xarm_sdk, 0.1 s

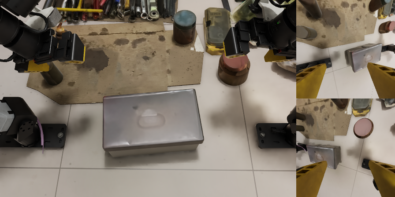R 114 -203 214, 14 33 -94, 11 -94 -31, 94. L 98 219 216, 16 -36 -92, -5 -93 36, 94. Camera -258 -6 707, 47 5 -88, 2 -100 -5
right.set_servo_cartesian([113.6, -202.9, 214.0, -161.5, -9.5, 3.8])
right.set_gripper_position(850)
left.set_servo_cartesian([98.3, 219.2, 216.3, 158.8, -9.4, 0.8])
left.set_gripper_position(850)

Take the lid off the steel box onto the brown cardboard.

right.set_servo_cartesian([98.4, -177.5, 207.9, -157.3, -7.1, 1.3])
left.set_servo_cartesian([84.9, 203.0, 207.8, 155.9, -7.4, 5.6])
